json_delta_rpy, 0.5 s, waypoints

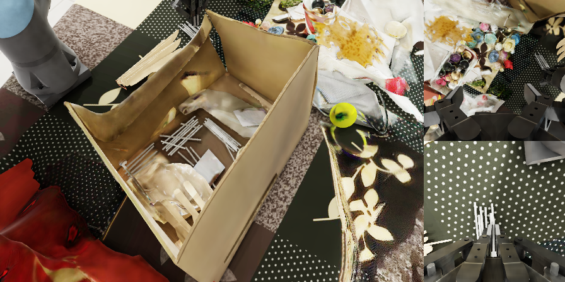R 153 119 35, 0 -1 -100, 17 98 -1, 3. L 330 254 330, 2 -2 -100, -66 -75 0, 85. Camera 638 -353 615, -30 34 -89, 75 66 0

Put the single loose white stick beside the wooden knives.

{"right": {"position": {"x": -14.9, "y": 7.5, "z": -1.0}, "rotation": {"roll": 0.6, "pitch": -0.3, "yaw": 2.0}, "grip": 0.01}, "left": {"position": {"x": 0.0, "y": 0.0, "z": -0.1}}}
